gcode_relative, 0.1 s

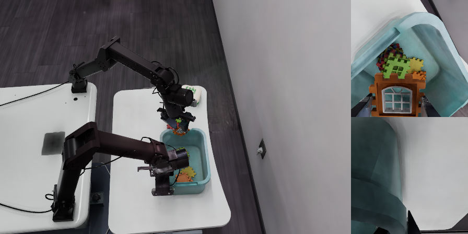R 352 -173 109, 1 39 -92, -100 5 1, 14. L 436 -37 172, 24 -21 -95, 71 -62 33, 50. Camera 346 -768 1184, 6 62 -79, 100 -9 0

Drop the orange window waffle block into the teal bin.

T1 G91 G1 X0.0 Y0.0 Z0.0 A0.0 B0.0 C0.0 S9.8
T2 G91 G1 X-1.6 Y-16.6 Z-10.7 A-1.3 B-1.1 C-0.1 S46.4
